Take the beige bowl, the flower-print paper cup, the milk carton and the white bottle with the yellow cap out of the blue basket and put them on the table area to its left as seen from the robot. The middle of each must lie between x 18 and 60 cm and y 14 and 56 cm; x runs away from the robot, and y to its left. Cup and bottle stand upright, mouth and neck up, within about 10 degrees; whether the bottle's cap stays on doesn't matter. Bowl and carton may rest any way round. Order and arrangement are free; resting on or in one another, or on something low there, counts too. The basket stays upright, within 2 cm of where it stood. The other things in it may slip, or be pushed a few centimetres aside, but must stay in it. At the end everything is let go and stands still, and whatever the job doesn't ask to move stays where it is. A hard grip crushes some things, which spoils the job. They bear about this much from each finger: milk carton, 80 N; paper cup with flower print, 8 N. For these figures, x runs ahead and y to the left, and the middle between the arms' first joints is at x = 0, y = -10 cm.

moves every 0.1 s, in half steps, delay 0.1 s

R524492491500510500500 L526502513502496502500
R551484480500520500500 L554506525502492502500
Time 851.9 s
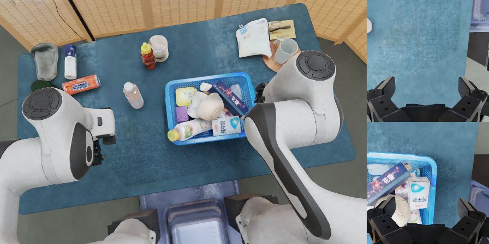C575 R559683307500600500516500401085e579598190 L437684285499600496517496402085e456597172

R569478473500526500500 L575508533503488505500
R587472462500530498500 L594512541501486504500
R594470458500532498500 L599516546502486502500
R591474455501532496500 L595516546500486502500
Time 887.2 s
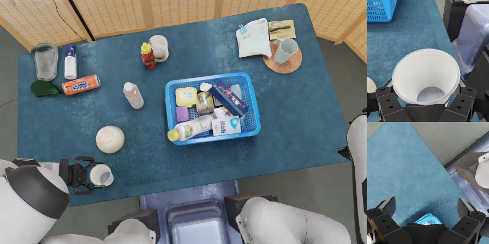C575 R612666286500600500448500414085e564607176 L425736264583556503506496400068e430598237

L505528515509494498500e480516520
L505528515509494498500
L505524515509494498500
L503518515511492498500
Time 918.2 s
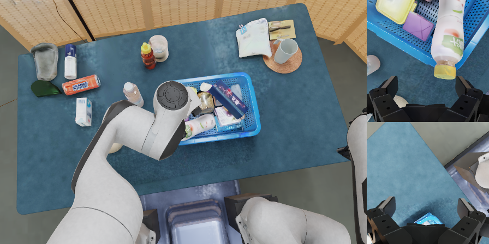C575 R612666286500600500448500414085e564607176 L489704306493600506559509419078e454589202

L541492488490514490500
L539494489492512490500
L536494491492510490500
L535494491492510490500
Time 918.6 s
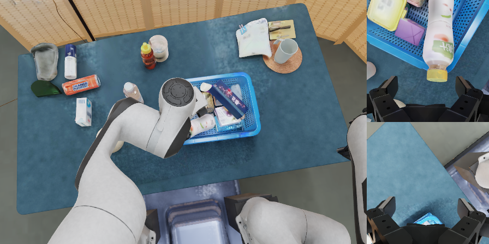C575 R612666286500600500448500414085e564607176 L493703305495600504554506416078e454589203

L533494490492510490500
L533494490494508489500
L529494489494508489500
L522494490496506491500
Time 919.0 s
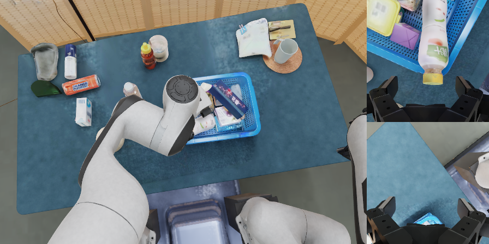C575 R612666286500600500448500414085e564607176 L496702304496600502552504414078e455589204

L518496491496504491500
L516496493496504491500
L514498493496504491500
L514498493496504491500
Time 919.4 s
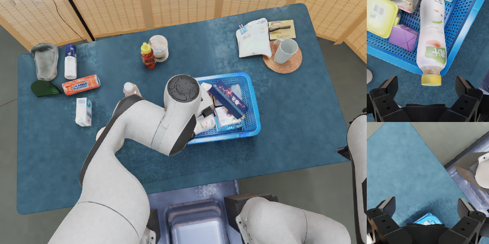C575 R612666286500600500448500414085e564607176 L497702304496600501551503414078e455589204

L514498493498502491500
L514496493498502491500
L514496493498502491500
L514496493498502491500
L514496493498502491500
L514496493498502491500
L511496494497502493500
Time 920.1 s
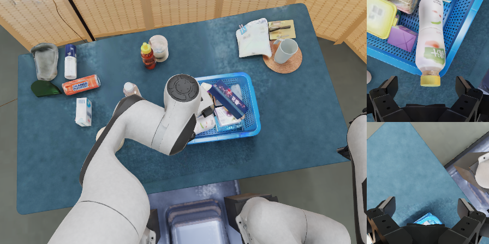C575 R612666286500600500448500414085e564607176 L497702304497600500550502414078e455589205

L505496495
L500496498
L498496498
L496498497
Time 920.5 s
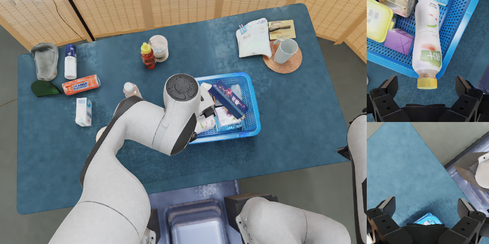C575 R612666286500600500448500414085e564607176 L499702303499600500550500413078e455589205

L496498497
L496498497
L496498497
L496498497
L496498499
L496498499
L496496501
L496496499
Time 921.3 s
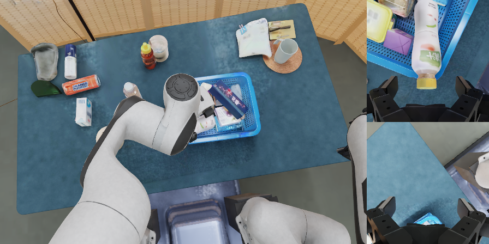C575 R612666286500600500448500414085e564607176 L499702303500600499550500413078e455589205

L496496499
L496526499502500500507
L496556499502500498507
L496566501502500498507
L498584502
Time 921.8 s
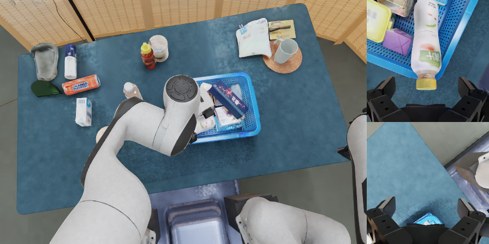C575 R612666286500600500448500414085e564607176 L499704303500600500549500413085e455589206

L497588504
L499584506
L499562506
L497552505504500499500
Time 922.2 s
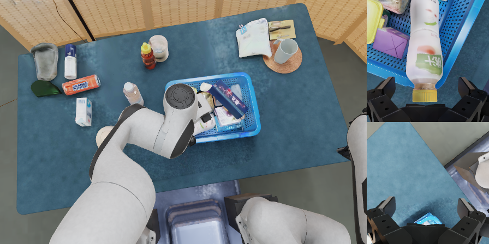C575 R612666286500600500448500414085e564607176 L499715303501600499550499413085e457590212

L496544507
L495540505
L495536503
L495534503
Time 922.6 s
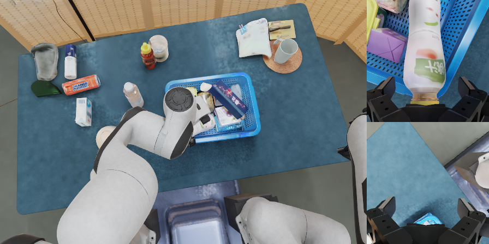C575 R612666286500600500448500414085e564607176 L499721303502600499550498413085e458590217

L495532503
L495530505
L493530505
L493528505
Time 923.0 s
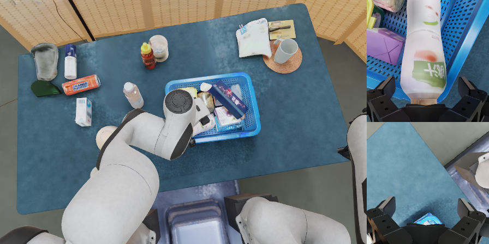C575 R612666286500600500448500414085e564607176 L499724303503600499550498413085e458590219

L493522505
L493518505
L493512505505500503500
L493510505505500503500
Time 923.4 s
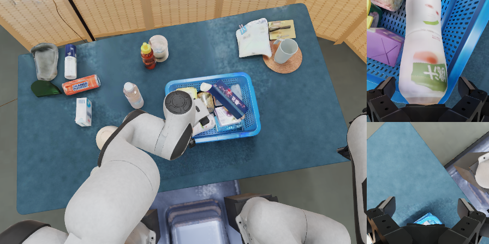C575 R612666286500600500448500414085e564607176 L499726303503600499550497413085e459591221

L493510505505500503500
L493510505505500503500
L493510503505500503500
L493510503505500503500
L493510503
L493510503
L493510503
L491508502
L494506501
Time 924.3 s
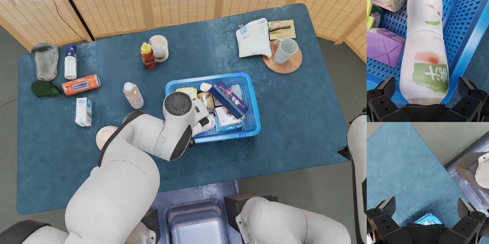C575 R612666286500600500448500414085e564607176 L499727303502600500550499413085e459591221

L496502501
hold
hold
hold
hold
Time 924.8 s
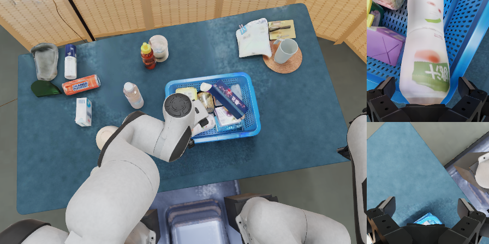C575 R612666286500600500448500414085e564607176 L499728303502600501550499413085e459591221

L500500502500500500460
L500500502500500500460
L500500502500500500460
L500500502500500500468
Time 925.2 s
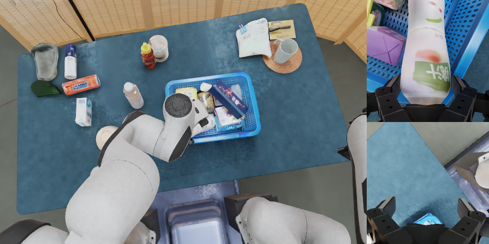C575 R612666286500600500448500414085e564607176 L499727303502600501550500413058e459591221

L500500500500500500478
L500500500500500500479
L500498498500500500479
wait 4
L491474494
L482448488
L475412485
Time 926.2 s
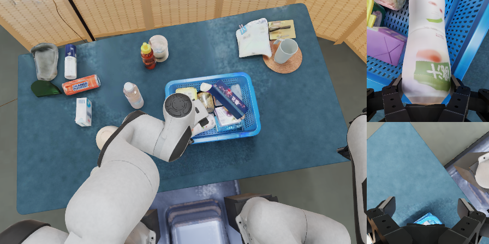C575 R612666286500600500448500414085e564607176 L498727303502600501550500413057e458591220

L471378482
L469352480
L473340480
L470344478499502496490
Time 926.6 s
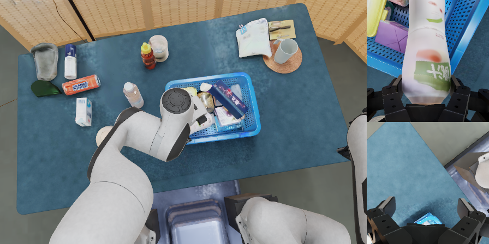C575 R612666286500600500448500414085e564607176 L494714302499600501551502414057e456590209

L466354475497502495490
L445380471491502502490
L425400469486502509490
L411428468483504515490
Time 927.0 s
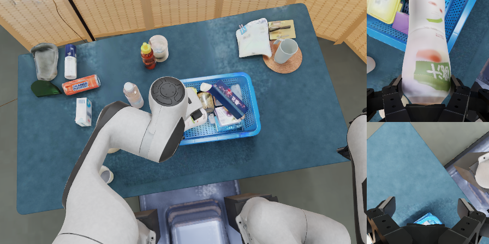C575 R612666286500600500448500414085e564607176 L487695300495600501552503414057e453590194

L404448472482504519490
L415464477484506517490
L417476477484506517490
L415482475484506517490
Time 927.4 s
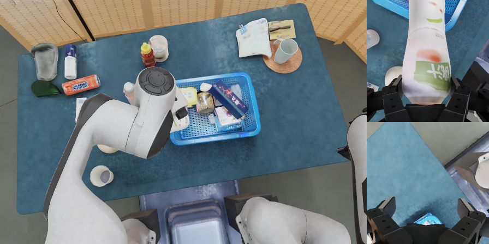C575 R612666286500600500448500414085e564607176 L473688296484598493552503415057e453591190

L417484475485506515490
L413486474482504517490
L412488472482504517490
L416490473483504515490
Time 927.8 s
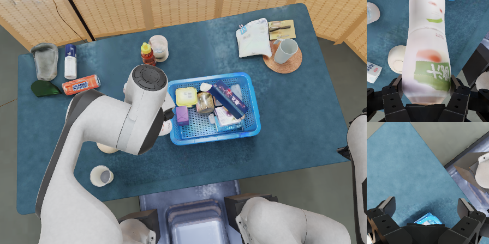C575 R612666286500600500448500414085e564607176 L460688294473595487552503415057e454591190

L415492475483506515490
L412496472482506517490
L416498473482504517490
L414500472480504516490
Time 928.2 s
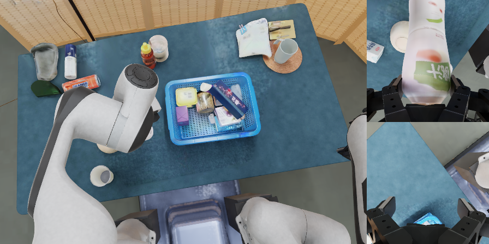C575 R612666286500600500448500414085e564607176 L445687290460590480551504414057e455591191

L412502472480504516490
L417502475481504514490
L415504475481502514490
L413504474478502516490
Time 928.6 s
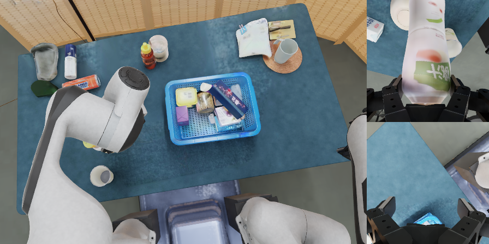C575 R612666286500600500448500414085e564607176 L433687288452584476551504414057e456591192

L417504475478502516490
L415506475478502516490
L413510474478502516490
L417510475479502514490
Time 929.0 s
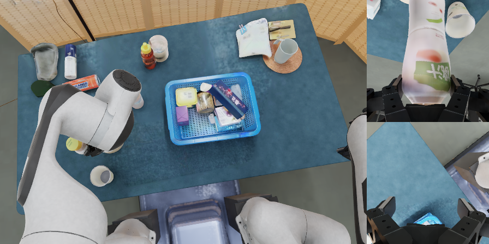C575 R612666286500600500448500414085e564607176 L419688285442576470550504414057e456590195

L416516473478500516490
L414518472480500516490
L419520476480500516490
L423532476482498517490
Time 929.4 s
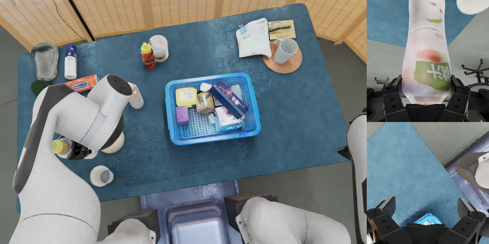C575 R612666286500600500448500414085e564607176 L406689282434567465549503413057e455590199

L425542479482498517490
L444560485488498510490
L462576488491498504490
L481580494494498499490
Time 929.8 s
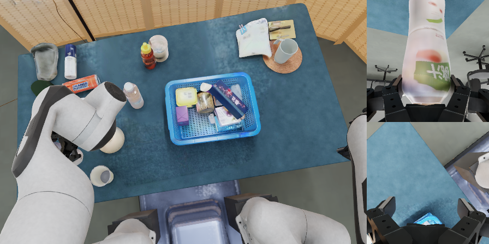C575 R612666286500600500448500414085e564607176 L396695279428558461549502413057e454589206

L491572496
L495560497
L495538497
L495530497
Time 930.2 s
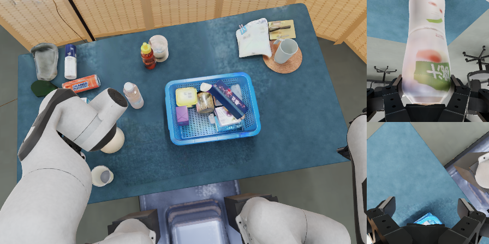C575 R612666286500600500448500414085e564607176 L395705279428557461549501413057e451589214

L493526496
L493524496
L493524496
L493526495
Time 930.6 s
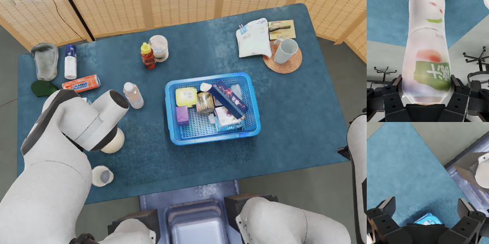C575 R612666286500600500448500414085e564607176 L395709279428557461549501413057e450590217

L493526495
L493526495
L493522495
L493514495
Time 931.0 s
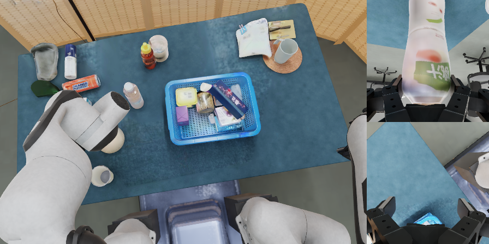C575 R612666286500600500448500414085e564607176 L395712279428558461549501413057e449590220

L493508495
L493504496
L493502496
L493502496
L493502496
L493502496
L493502496
L495502497
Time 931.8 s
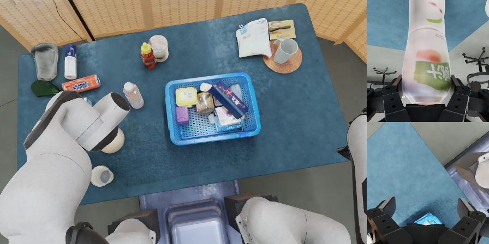C575 R612666286500600500448500414085e564607176 L394713279429557460549501413057e449590221

L496502499
hold
hold
L504500503
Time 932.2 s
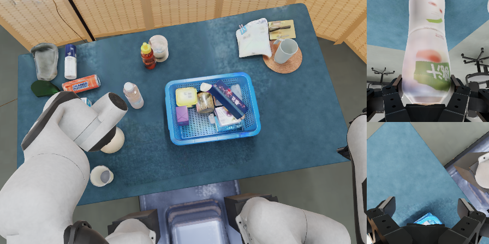C575 R612666286500600500448500414085e564607176 L394713278429558459550500413057e449590221

L504500503
L503500505
L503500505
L503498505
L504498503
L503498505
L504498503
L504498503
L504498503
L504498503
L504498503
L504498503
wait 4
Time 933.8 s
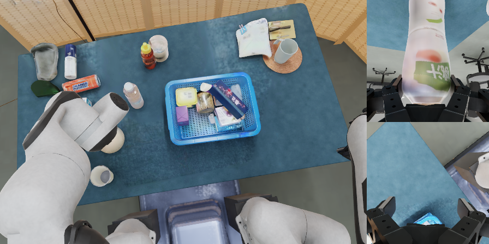C575 R612666286500600500448500414085e564607176 L394713279429558460549500413057e449590221

hold
hold
hold
hold
L500498500500498500528
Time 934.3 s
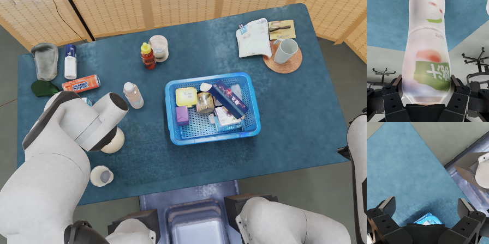C575 R612666286500600500448500414085e564607176 L394713279429558460549500413057e449590221

L500498500500498500528
L500500500500498500528
L500500498500498500519
L500502498500498500506
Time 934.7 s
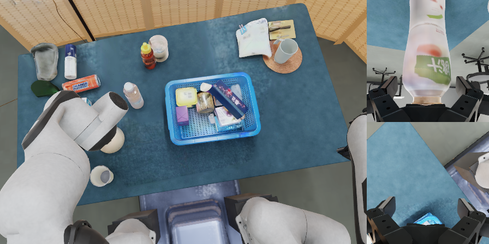C575 R612666286500600500448500414085e564607176 L394713279429558460549500413082e448590221

hold
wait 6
L524482511
L546462524
L565436533
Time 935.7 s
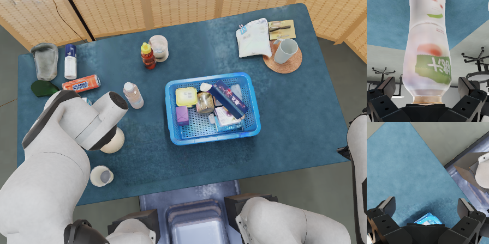C575 R612666286500600500448500414085e564607176 L394712279429557459550500413085e449590221

L578416540
L580400539
L577388532
L556414515
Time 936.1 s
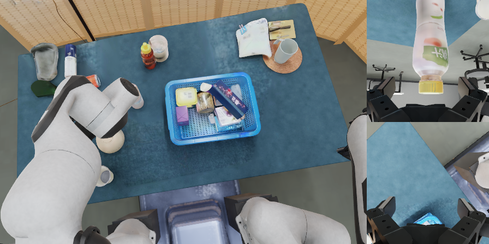C575 R612666286500600500448500414085e564607176 L403702286428556458550500413085e451590220

L535446501
L518476489
L512492482
L510498482
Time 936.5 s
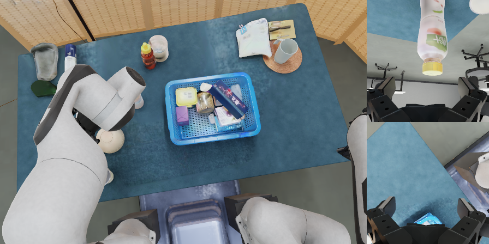C575 R612666286500600500448500414085e564607176 L408694289428556460549501413085e452590217

L509498484
L509498484
L509498484
L509498484
L509498484
L507496485
L505494487
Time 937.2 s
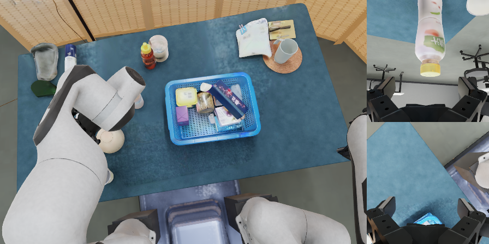C575 R612666286500600500448500414085e564607176 L408694289429557459550500414085e453590216

L502492490
L501494494
L498496498
hold
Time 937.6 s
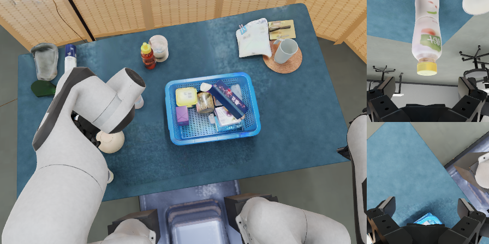C575 R612666286500600500448500414085e564607176 L409693287429557459550500413085e453589214

hold
L500504502
L500504502
L500504502
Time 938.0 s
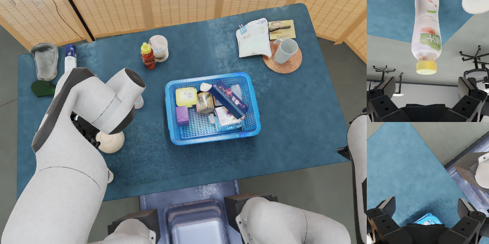C575 R612666286500600500448500414085e564607176 L409693287429557459550500413085e453589214

L499504504
L499504504
L499504504
L499504504
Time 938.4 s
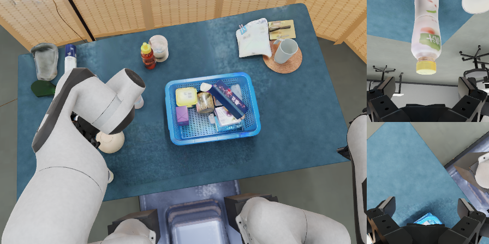C575 R612666286500600500448500414085e564607176 L409693287429557459550500413085e453589214

L499504504
L499504504
L499504504
L501504504
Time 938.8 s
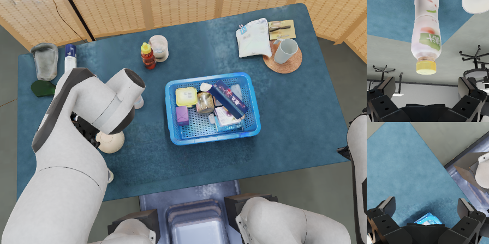C575 R612666286500600500448500414085e564607176 L409693287429557459550500414085e453589214

L501504504
L501502504
L500502502
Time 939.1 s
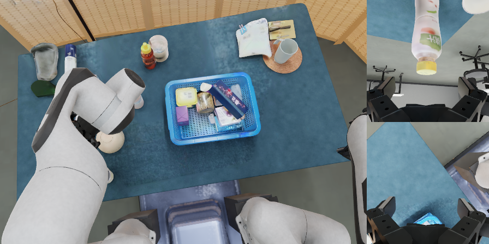C575 R612666286500600500448500414085e564607176 L409693287429558459550500413085e453589214

done
